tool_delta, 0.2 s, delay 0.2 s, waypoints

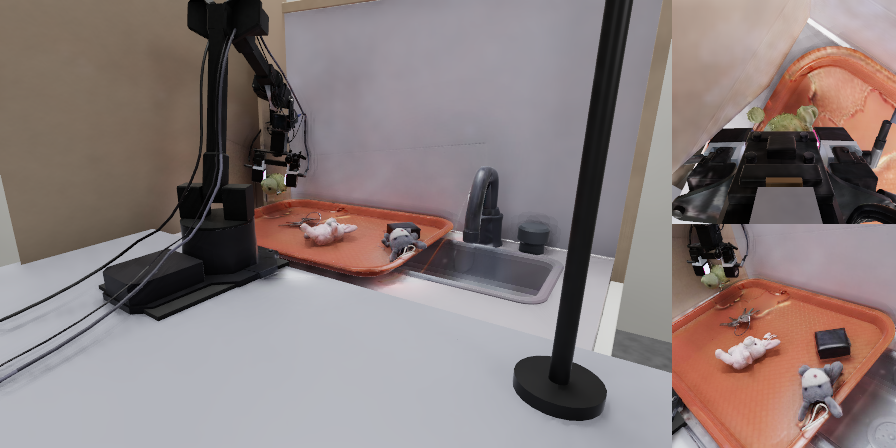R -131 178 930, -13 99 1, 99 13 -5, 41. Camera 257, 0 29 96, 100 1 0

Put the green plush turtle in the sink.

R501502496498501499493
